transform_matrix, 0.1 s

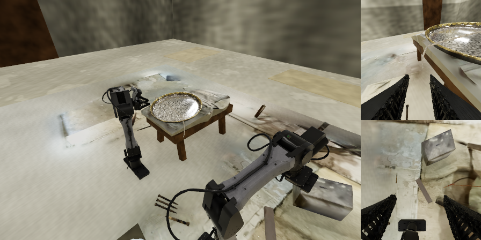R 272 -360 322, 49 -2 -87, -1 -100 2, 94. L 249 519 275, 92 -34 -19, -37 -92 -13, 43. Camera -287 -409 847, 55 62 -56, 74 -67 0
right matrix: 0.869 -0.009 0.495 0.272 0.002 -1.000 -0.023 -0.360 0.495 0.021 -0.869 0.322; gripper: 0.094
left matrix: 0.136 -0.368 0.920 0.249 -0.187 -0.921 -0.341 0.519 0.973 -0.126 -0.194 0.275; gripper: 0.043

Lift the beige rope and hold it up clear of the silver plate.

right matrix: 0.869 -0.010 0.495 0.272 0.002 -1.000 -0.023 -0.360 0.495 0.021 -0.869 0.322
left matrix: 0.135 -0.366 0.921 0.262 -0.196 -0.921 -0.337 0.516 0.971 -0.135 -0.196 0.275
